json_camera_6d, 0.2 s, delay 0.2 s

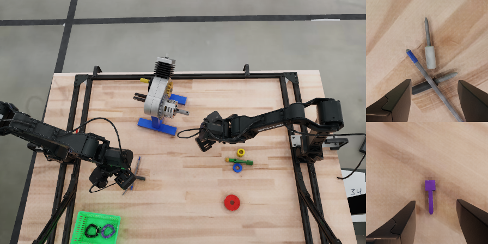R 119 38 1068, -25 -5 97, 84 -52 19, 34. L -221 199 987, 25 56 79, -69 -46 55, 39. Camera 1053, -3 -38 -92
{"right": {"position": [0.119, 0.038, 1.068], "rotation": [-0.490, -0.855, -0.170, 0.836, -0.516, 0.189], "gripper": 0.034}, "left": {"position": [-0.221, 0.199, 0.987], "rotation": [-0.674, 0.686, -0.274, -0.693, -0.460, 0.555], "gripper": 0.039}}

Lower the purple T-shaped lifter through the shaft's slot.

{"right": {"position": [0.107, 0.035, 1.106], "rotation": [-0.483, -0.860, -0.168, 0.841, -0.508, 0.186], "gripper": 0.020}, "left": {"position": [-0.220, 0.199, 0.987], "rotation": [-0.675, 0.686, -0.273, -0.693, -0.460, 0.555], "gripper": 0.039}}
